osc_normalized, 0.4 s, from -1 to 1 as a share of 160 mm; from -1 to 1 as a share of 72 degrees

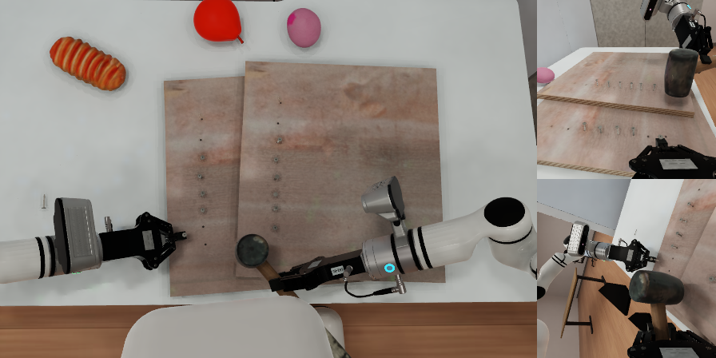R 159 -54 104, -19 87 -45, 33 -37 -87, 24. L 236 107 46, 18 -83 -53, -98 -19 -3, 1. Camera 144 -11 881, 22 -3 -98, -2 -100 3

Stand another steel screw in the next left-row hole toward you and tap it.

[0.000, 0.000, 0.000, 0.000, 0.000, 0.000, 1.00, 0.003, -0.010, -0.020, -0.009, 0.012, 0.005, 1.00]
